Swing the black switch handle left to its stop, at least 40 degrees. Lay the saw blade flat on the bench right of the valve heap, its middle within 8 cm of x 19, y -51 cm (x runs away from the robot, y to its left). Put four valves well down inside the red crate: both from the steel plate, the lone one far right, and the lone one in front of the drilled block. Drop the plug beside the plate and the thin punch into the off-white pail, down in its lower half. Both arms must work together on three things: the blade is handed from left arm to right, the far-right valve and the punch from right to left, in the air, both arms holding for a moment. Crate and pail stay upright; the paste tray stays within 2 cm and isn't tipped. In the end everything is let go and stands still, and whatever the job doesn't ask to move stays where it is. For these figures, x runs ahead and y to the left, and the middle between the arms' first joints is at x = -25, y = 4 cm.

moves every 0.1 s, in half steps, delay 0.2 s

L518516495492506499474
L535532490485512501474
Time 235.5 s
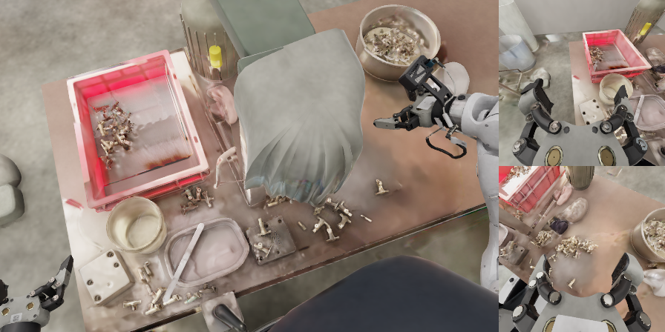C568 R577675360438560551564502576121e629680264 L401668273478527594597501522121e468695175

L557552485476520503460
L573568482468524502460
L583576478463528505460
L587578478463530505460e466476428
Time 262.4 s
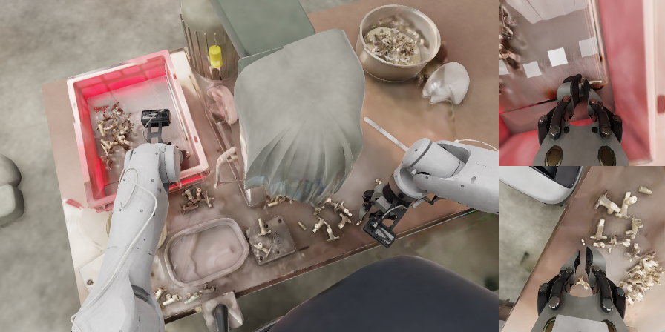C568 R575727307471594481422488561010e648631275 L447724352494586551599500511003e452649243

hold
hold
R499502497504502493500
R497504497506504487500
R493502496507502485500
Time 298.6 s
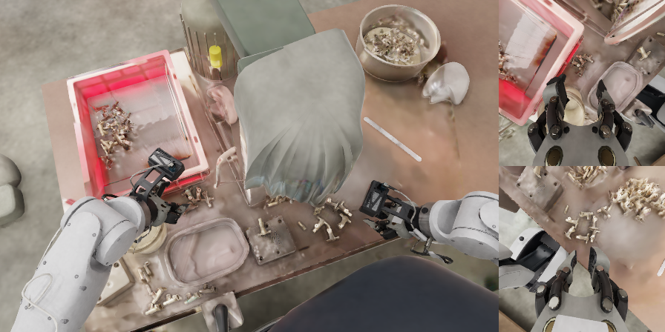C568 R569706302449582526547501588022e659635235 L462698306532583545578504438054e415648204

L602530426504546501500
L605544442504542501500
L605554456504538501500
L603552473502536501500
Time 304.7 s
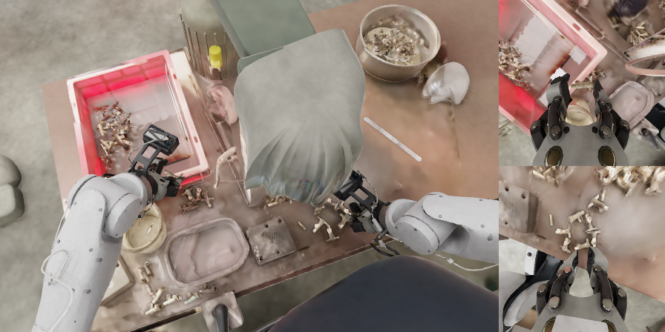C568 R561719306472592529579505561016e650634269 L451697331521582554592503461042e426656218

R466522470494526492500 L440512544492462498490
R464518467496522492500 L450520526494466498490
R464512480501518490500e362416602 L455544509496464499490
R461512491504518489500e360444587 L457562497497462501490
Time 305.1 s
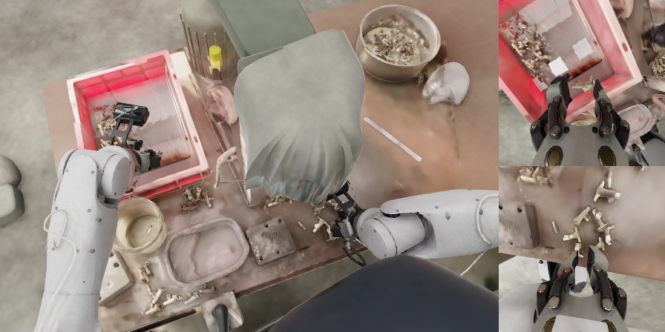C568 R553724300481594527590506543016e634629289 L437700341507585553599499489042e432654227

R456518494504514489500e372476570 L472574497497474501490
R447520495504508493500e390500553 L484570510498484499490
R449518494 L489566520498490499490
R459516495 L495564523
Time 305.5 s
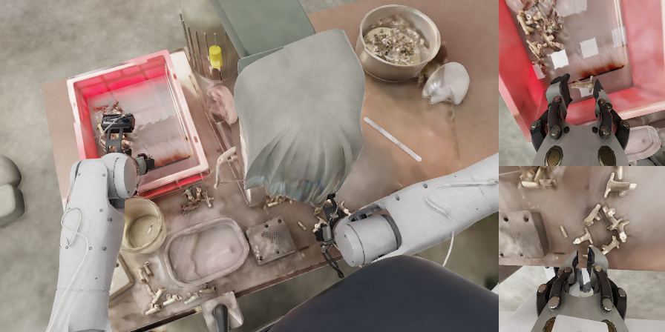C568 R545726299489595530594500533016e615622301 L430713341495585552600500509042e437656229

R477510499e454484512 L496554524
R492504499e462470507 L498542525
R501498504 L499520516
R499498504 L500502506
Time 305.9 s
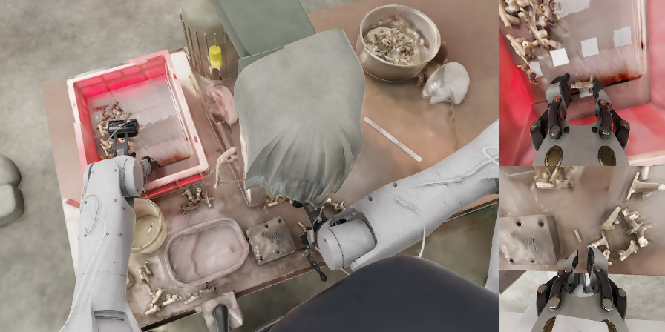C568 R540729298489595529594501533016e605622305 L428725346494586552599500511042e443656235

L501494504
L501496503
L501496503
L501496503
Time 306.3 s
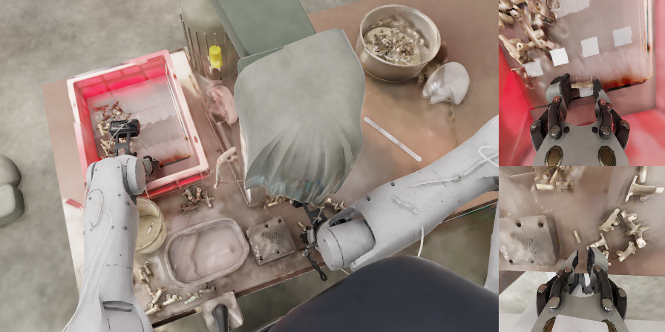C568 R540729298489595530594500534016e603620305 L429726346494586551599500511042e446655237

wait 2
R497502503500502500500
R492504504
R491506503500502500500e465480503
R491508501498504499500e457472503
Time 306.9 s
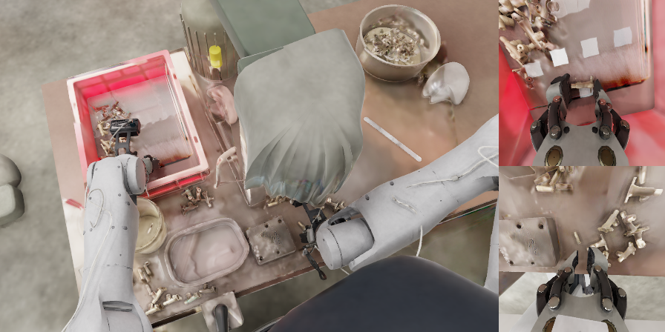C568 R539729299489595531594500533016e602619305 L429725347494585552599500511042e446655237

R492504510
R493502508
R492506504500502500500e464480501
R491508503500504500500e454476500
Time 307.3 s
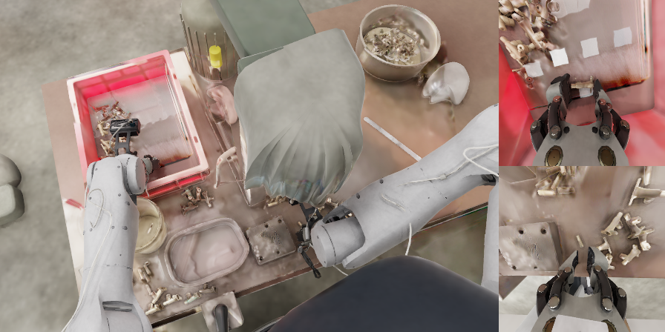C568 R538730300490595530595500531016e596616306 L429725347494585552599500511042e446655237

R495504509
R496506505
R494510504500502500500
R496510501e469490498
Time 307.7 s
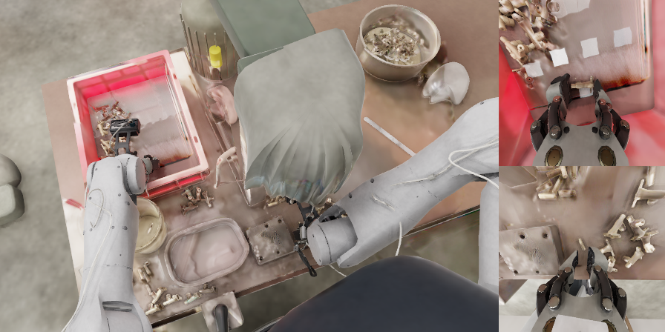C568 R536731301491595530596500529016e590614306 L429725347494585552599500511042e446655237

R496512499e465486497
R499510504
R499510502
R501510498
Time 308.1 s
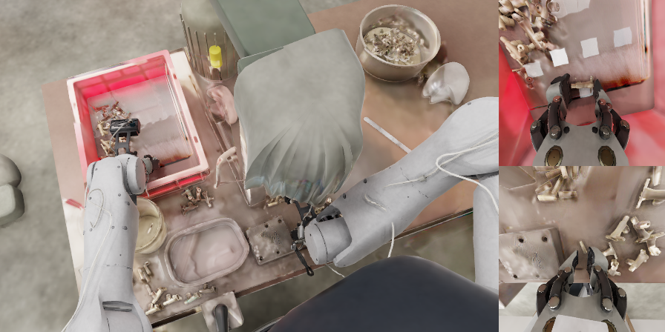C568 R535733301491595531596500528016e586613306 L429725347494585552599500511042e446655237

R501508498
R501508498
R501508496e484496499
R501508496e484496499
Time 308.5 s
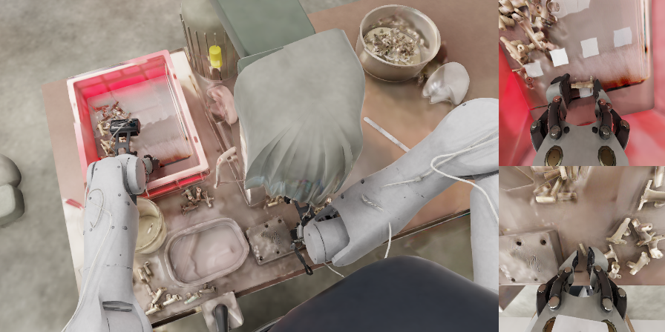C568 R535734302491595531596500528016e585613306 L429725347494585552599500511042e446655237

R502506501
R502506501
R500500500
hold
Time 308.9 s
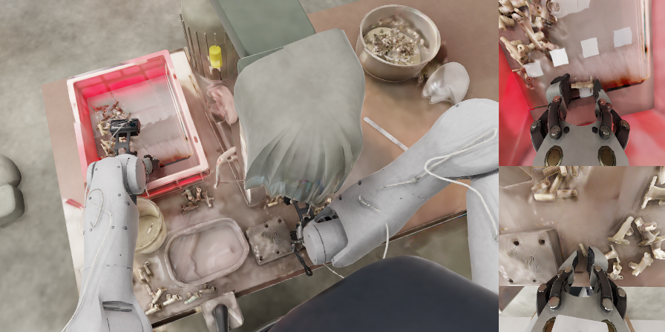C568 R535735301490595530596501529015e583613306 L429725347494585552599500511042e446655237

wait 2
R500502500500500500485
R500502500500500500485
R501502498500500500493
hold
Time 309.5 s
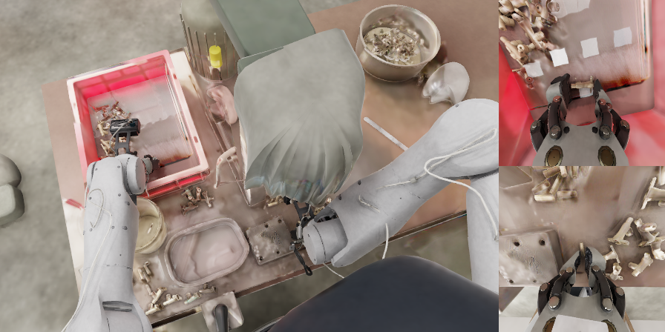C568 R535735301491595531596500528005e583613306 L429725347494585552599500511042e446655237

hold
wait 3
R501480498 L500500500500498500514
R504458495499498502496 L500500500500498500513
R511456493495494509496 L500502500500500500511
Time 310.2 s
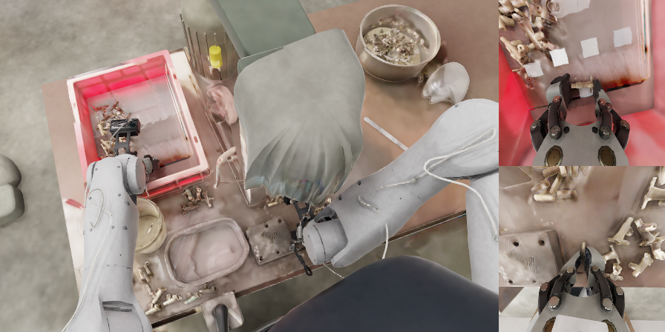C568 R536735300491595530596500529005e585612305 L429725347494585552599500512042e446655237

R521468488494488513496
R537484483490484518496 L501480490
R543494478485480520496 L502456480
R545498479485482520496 L504440476503502499500
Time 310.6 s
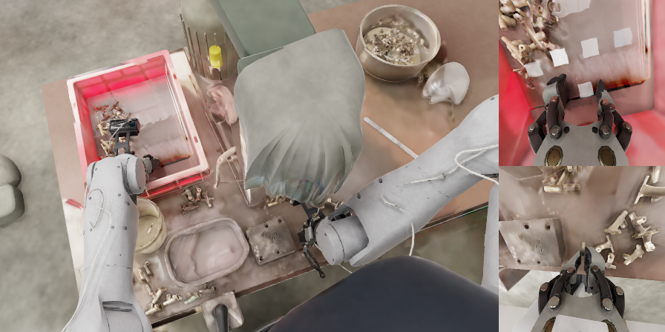C568 R539728297479595523592511538005e594606303 L429724346493586551599501512053e444655235

R535498482489480522496 L508436475503504499500
R519496479493476521496 L514430483504510495490
R507494479498474520496 L518424491507514492490
R487492475503472522496 L518428495509518490481
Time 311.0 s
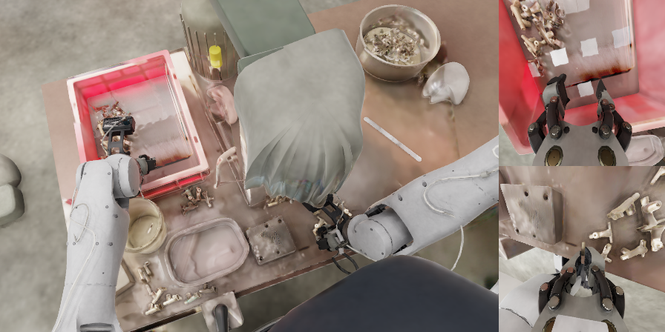C568 R545728291461592509580529552005e606603300 L431711341497585552600498508050e436656229

R476490476506470521496e513510500 L523434499510524489486
R462490467508466521496e503516505 L537450476514530488485
R454490466512466523496 L548456455519532487491
R447488464513464523496 L563474424519536487492e469548414
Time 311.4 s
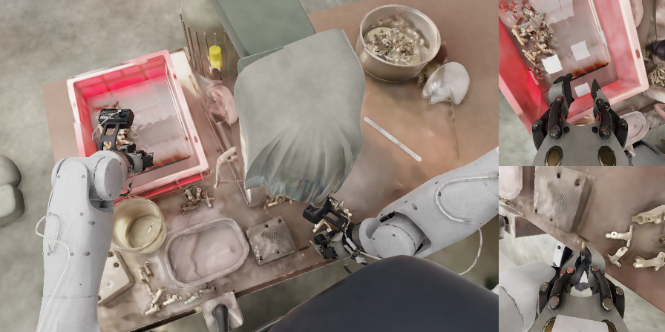C568 R539726285445584502560538571005e608604300 L437698339514580558599490490029e430657222

R443488463515464524496 L573478406523540488495e475552402
R440486466517464525496 L574488396523540488500
R440486466516464522496 L570492394522538490500
R442484471518464523496e477522512 L572496393520536492500
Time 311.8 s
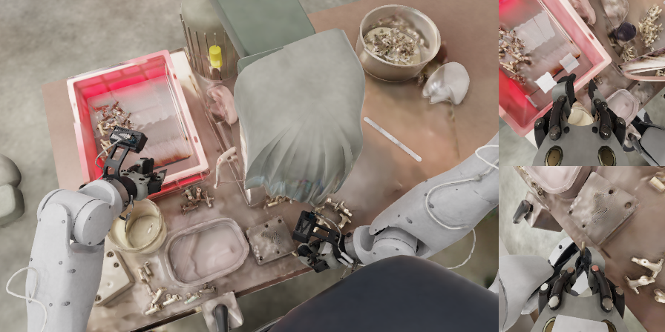C568 R527723278431572494532537587005e603608302 L452692322538568562591486460021e424663205

R443480473518464523496e480520508 L574498394520536492500
R451474484517468525496 L578500395520536490500
R454470487517466525496 L578502397520534492500e508516418
R465470491516468522496 L583506401517534493500e515518427
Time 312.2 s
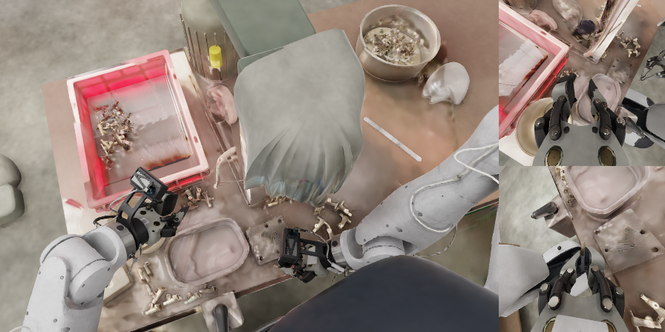C568 R516718272422561484502528596005e598611304 L468690300559555559575489435021e422667185

R470468495515470524496 L588506404518532491500
R478464503515472524496 L592512412518528491500
R482462509516472522496 L596518418515526492500
R491460516517474520496 L586518435511522493500
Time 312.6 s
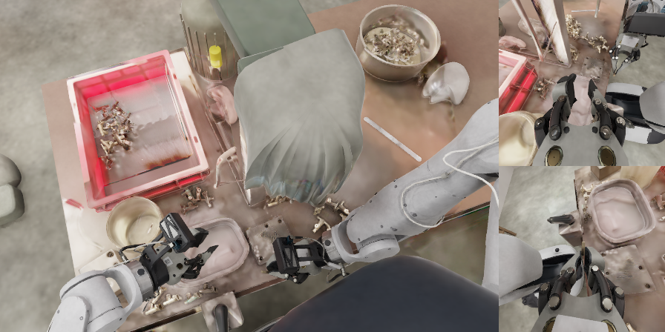C568 R510711270418549471475516596005e595610305 L486691281575543550557497418021e424670172

R495458522515476519496e523488493 L577514451508518494500
R501464521512482516496e527492494 L561516480505510497500e509510505
R501468523508488515496 L552516502e504508520
R502482513504494508496 L527508507
